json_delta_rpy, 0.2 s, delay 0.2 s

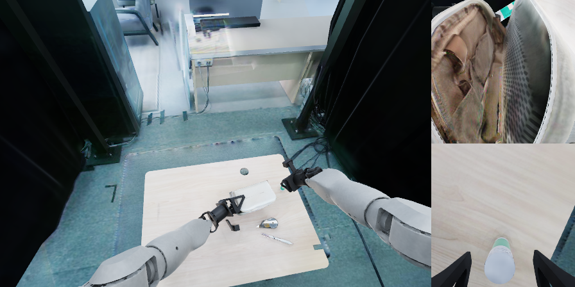R 671 -299 89, 39 27 -88, 57 -82 0, 59. L 563 -47 130, 64 -77 -8, 33 36 -87, 77. Base. Camera 159 61 1036, 62 0 -78, 0 -100 1

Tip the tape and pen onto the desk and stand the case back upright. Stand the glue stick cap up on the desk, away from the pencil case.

{"right": {"position": {"x": -2.6, "y": 3.4, "z": 4.0}, "rotation": {"roll": -0.3, "pitch": 0.0, "yaw": 0.2}, "grip": 0.67}, "left": {"position": {"x": -5.0, "y": 3.5, "z": -4.2}, "rotation": {"roll": -4.2, "pitch": 6.7, "yaw": 2.1}, "grip": 0.74}}
